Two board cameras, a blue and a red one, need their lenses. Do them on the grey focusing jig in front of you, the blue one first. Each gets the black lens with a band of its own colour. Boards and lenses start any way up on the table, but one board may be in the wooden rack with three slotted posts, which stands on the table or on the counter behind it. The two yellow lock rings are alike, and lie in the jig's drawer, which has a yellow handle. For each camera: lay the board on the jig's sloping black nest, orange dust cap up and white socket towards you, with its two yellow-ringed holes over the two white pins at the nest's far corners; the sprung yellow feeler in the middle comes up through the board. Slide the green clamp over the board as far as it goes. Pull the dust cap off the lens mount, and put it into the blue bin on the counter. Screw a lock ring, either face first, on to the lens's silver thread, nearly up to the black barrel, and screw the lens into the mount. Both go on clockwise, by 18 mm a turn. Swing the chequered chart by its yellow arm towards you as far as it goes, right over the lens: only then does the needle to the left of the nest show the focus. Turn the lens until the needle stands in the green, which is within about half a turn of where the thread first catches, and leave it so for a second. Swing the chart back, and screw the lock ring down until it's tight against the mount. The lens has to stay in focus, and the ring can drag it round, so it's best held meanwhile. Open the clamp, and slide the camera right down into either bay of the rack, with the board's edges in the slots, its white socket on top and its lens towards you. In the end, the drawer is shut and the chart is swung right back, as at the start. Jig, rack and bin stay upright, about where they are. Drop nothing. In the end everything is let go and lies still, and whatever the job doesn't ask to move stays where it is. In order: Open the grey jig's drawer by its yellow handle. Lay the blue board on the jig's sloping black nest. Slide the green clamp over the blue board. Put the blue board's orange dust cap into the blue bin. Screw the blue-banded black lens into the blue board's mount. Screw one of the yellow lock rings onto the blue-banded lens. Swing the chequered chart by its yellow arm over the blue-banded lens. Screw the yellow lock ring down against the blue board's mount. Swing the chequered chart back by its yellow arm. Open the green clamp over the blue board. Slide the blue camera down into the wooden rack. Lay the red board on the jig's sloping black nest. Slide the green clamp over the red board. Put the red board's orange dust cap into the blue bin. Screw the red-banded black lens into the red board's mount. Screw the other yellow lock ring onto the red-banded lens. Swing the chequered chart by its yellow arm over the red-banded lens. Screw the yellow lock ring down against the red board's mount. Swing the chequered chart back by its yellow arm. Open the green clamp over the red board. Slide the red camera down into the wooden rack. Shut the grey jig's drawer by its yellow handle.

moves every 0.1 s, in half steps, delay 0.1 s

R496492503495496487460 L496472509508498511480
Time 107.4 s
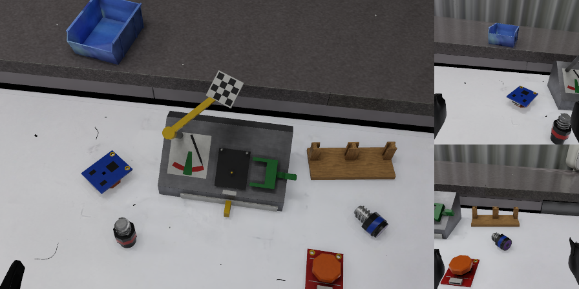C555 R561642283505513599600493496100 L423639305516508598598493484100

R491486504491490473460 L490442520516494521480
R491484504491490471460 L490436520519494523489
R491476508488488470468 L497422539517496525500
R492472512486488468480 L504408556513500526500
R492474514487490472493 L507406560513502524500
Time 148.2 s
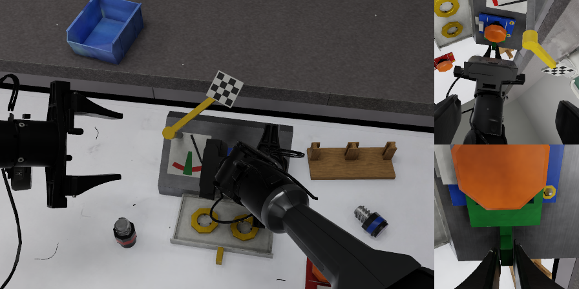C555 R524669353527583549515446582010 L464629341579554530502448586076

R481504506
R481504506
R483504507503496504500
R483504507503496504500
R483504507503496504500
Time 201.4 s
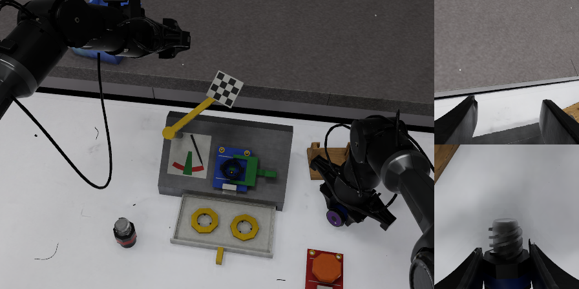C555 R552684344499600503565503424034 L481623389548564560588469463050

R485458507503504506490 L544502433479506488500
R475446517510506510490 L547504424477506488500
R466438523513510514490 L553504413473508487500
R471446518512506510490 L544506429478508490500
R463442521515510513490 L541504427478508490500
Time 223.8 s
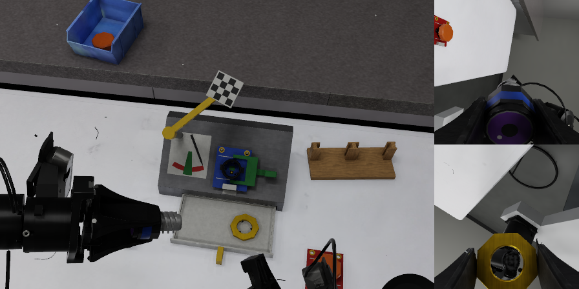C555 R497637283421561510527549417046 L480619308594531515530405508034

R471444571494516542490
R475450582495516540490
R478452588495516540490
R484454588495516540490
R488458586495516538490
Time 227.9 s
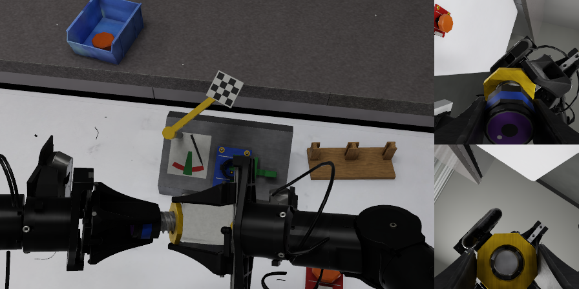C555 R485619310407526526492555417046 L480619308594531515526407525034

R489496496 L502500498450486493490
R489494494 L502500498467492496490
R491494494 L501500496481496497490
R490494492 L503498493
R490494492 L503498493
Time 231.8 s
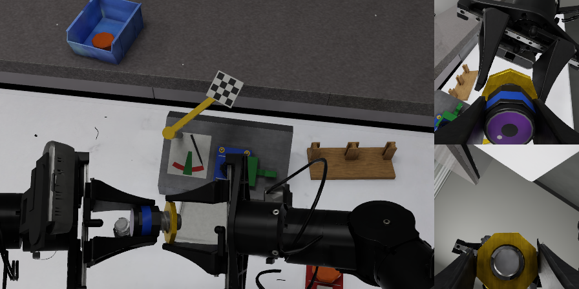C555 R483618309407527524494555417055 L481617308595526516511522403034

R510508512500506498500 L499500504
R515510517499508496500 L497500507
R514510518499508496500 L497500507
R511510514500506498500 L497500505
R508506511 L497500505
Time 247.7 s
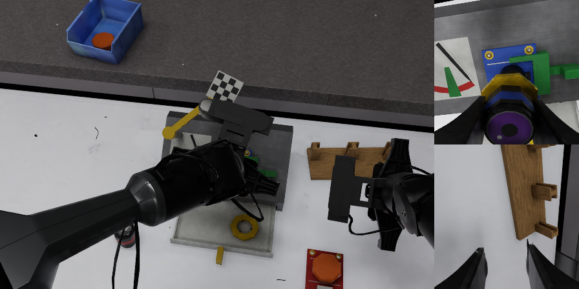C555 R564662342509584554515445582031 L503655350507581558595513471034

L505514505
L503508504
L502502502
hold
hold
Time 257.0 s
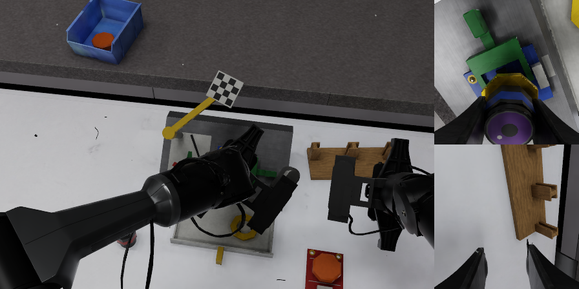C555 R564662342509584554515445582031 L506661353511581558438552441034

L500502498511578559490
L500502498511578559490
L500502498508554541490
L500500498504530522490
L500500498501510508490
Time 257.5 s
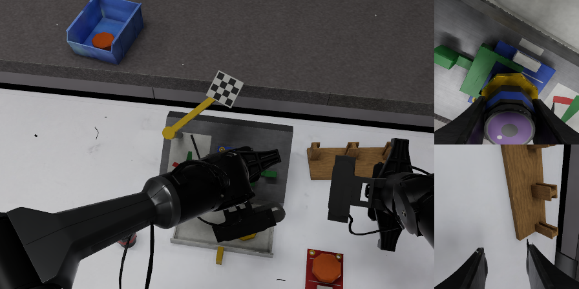C555 R564662342509584554515445582031 L506662352512581557405527482034

hold
hold
hold
L500500498498502502522
L500500498498502502522
L500500498500500502519
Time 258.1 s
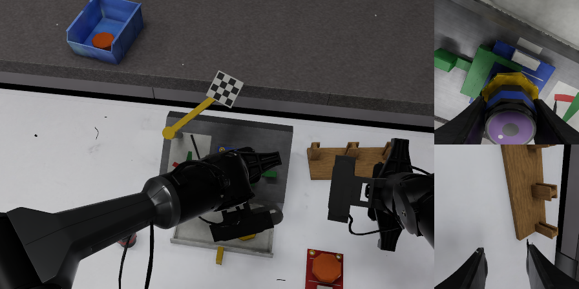C555 R564662342509584554515445582031 L506662352512581557404525484036

L499500496
L501500496
L499502494
L499502496
L495494483496498503500
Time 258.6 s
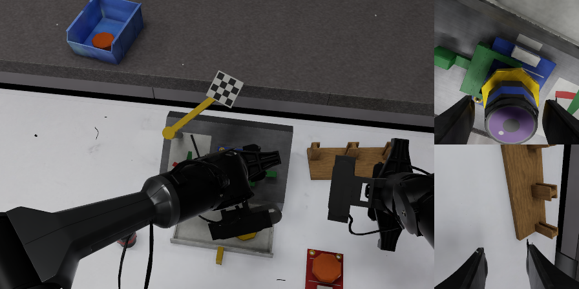C555 R564662342509584554515445582031 L506662353512581558404524486055

L490488469495498505500
L491470461494498503500
L491450455
L497442462500500498500
L498444468502502498500
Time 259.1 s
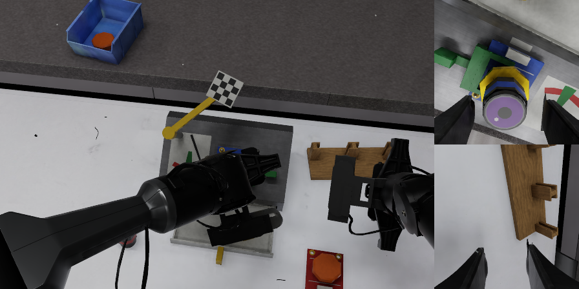C555 R564662342509584554515445582031 L505657348510582557404523483055

L498464480498474478500
L498480488494446456500
L497492493489422441500
L497496494488414435500
L499496496487412433500
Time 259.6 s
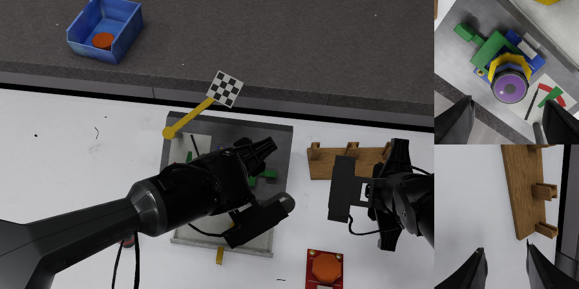C555 R564662342509584554515445582031 L505652346511581558420542457055

L499494496487412433500
L502492498489412431500
L502492500489412431500
L496486501491434443500
L490478500493458454500
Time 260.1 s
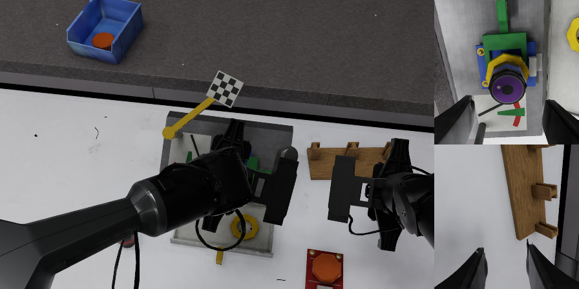C555 R564662342509584554515445582031 L504652346509580559483560422055

L478456500497474460500
L469440500500478459500
L465426498502478455500
L465422498503478453500
L471430509505480452483
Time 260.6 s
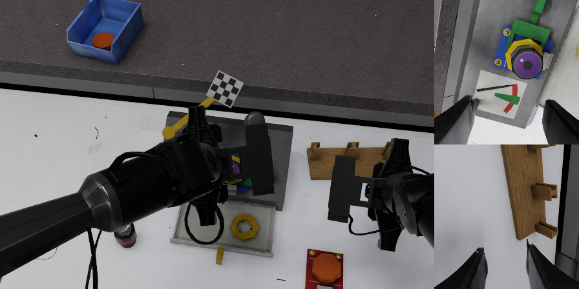C555 R564662342509584554515445582031 L498642346517578561516559421055

L477440519507482450483
L486458533507482450490
L489470541505482452500
L500480533504488465500
L502486530504492469500
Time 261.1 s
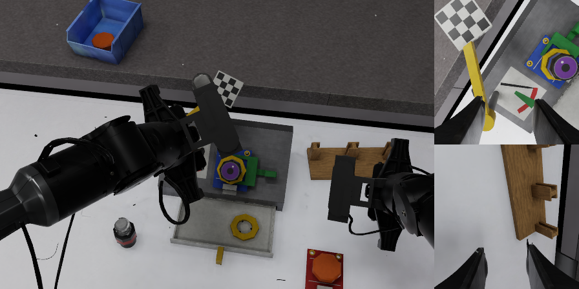C555 R564662342509584554515445582031 L491634350527570566542554427038

L501488528505492471500
L503488528505492471500
L505488526503494473500
L504488522504496477500
L505490517505496481500
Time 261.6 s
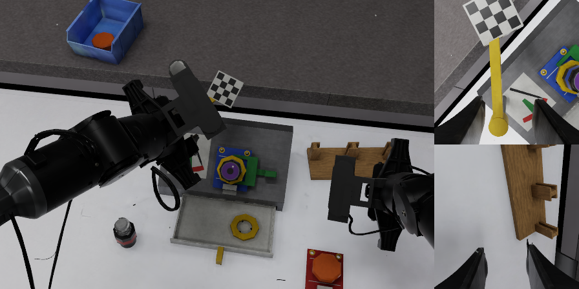C555 R564662342509584554515445582031 L488633355531565569556547431038

L503490516503496481500
L503490516503496483500
L501488516503498485500
L506488511503500485500
L511488506504502487500
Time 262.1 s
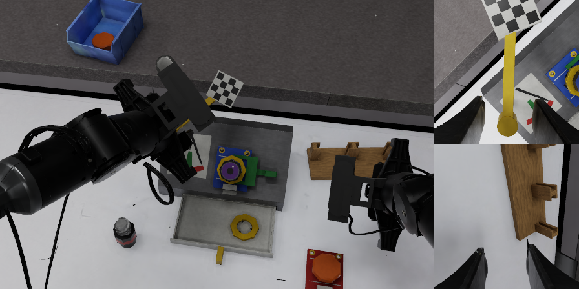C555 R564662342509584554515445582031 L485634358531564570561544434038

L515486505504502489500
L515486505504502489500
L515486505504502489500
L515486505506504491500
L513488504504502491500
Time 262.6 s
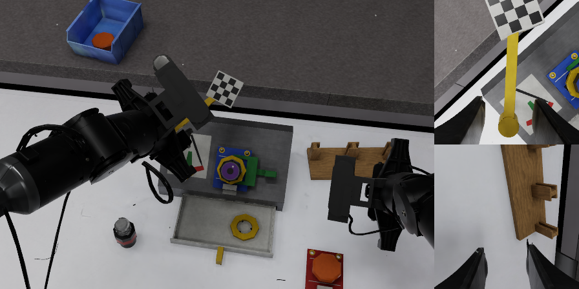C555 R564662342509584554515445582031 L485634358532563571562542434038

L509492502503502493500
L504496501
hold
hold
hold
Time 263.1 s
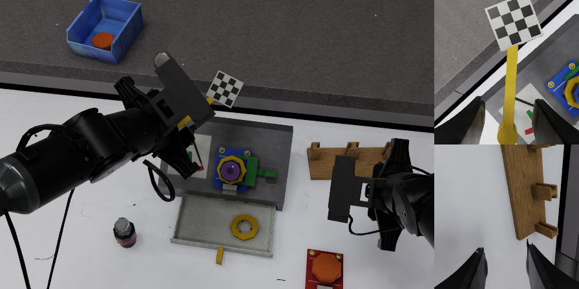C555 R564662342509584554515445582031 L487633359535561571563541434038

hold
L506500509
L512500520504500497500
L518512531
L521526537
L518534533498500502500
L515536528
L510522519
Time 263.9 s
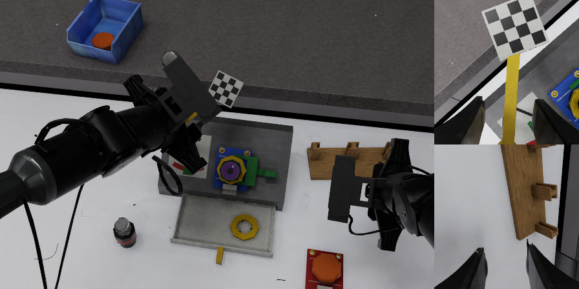C555 R564662342509584554515445582031 L489637363535560571564541434038

L506510511
L503500507500498500470
L503498507500498500470
L503498507500498500483
L501502504
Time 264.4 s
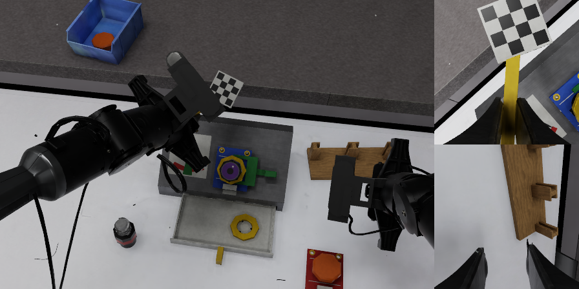C555 R564662342509584554515445582031 L490638365535561571564540434010

hold
hold
L507506495499510504500
L513512485496522511500
L515514483500534520500
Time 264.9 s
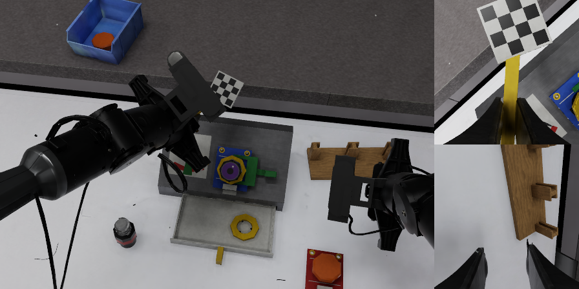C555 R564662342509584554515445582031 L490638365535562570562541433010

L514516479503540526500
L512516479504542530500
L510518478506544531500
L508518476506544531500
L506518477506544531500
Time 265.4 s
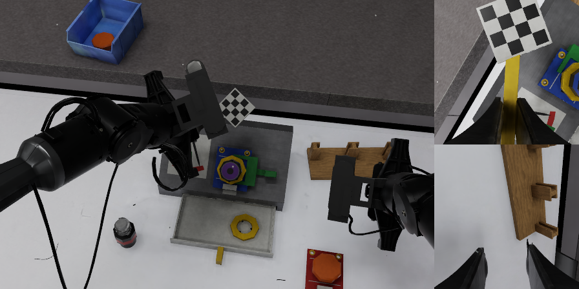C555 R564662342509584554515445582031 L492640362541567561534551421010

L504520477504544532500
L502520477504544532500
L501518475504544532500
L499520476504544532500
L498520476504544532500
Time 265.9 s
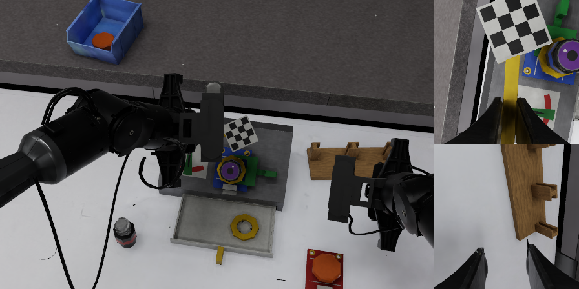C555 R564662342509584554515445582031 L493643358543574551498558418010

L494518477504542530500
L495514483502530520500
L495514485502530520500
L493514483502534522500
L493514485502534522500
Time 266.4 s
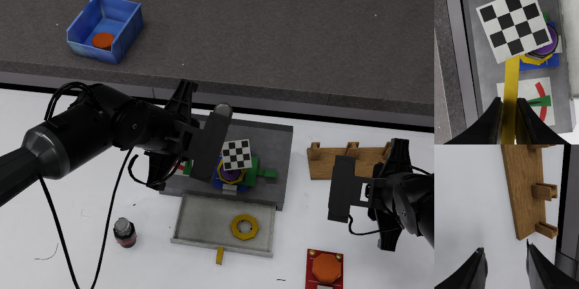C555 R564662342509584554515445582031 L493645355541580544469558424010

L493512487502530520500
L496510491501526516500
L496510491503524514500
L499508494502518510500
L501506496501512504500
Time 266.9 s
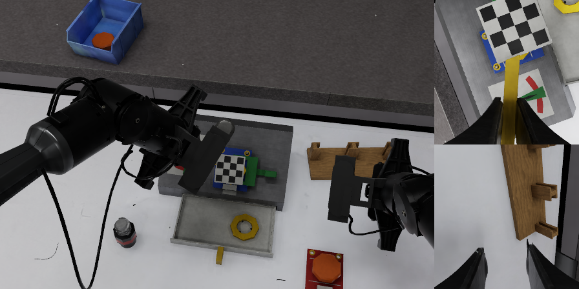C555 R564662342509584554515445582031 L492646353539584538450554432010

L501504496500508502500
L502504498500506502500
L502504498500506502500
L502504498500506502500
L502504498500506502500
L502504498
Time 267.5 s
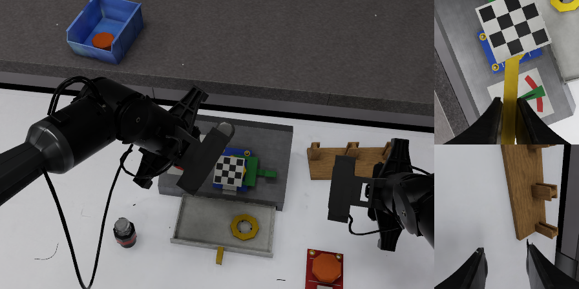C555 R564662342509584554515445582031 L492646353539584537448553433011

L500504498
L500504498
L502504498
hold
hold
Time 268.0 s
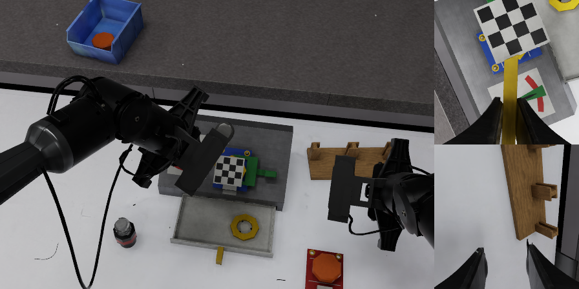C555 R564662342509584554515445582031 L492646353539584537447553434011

hold
hold
hold
hold
hold
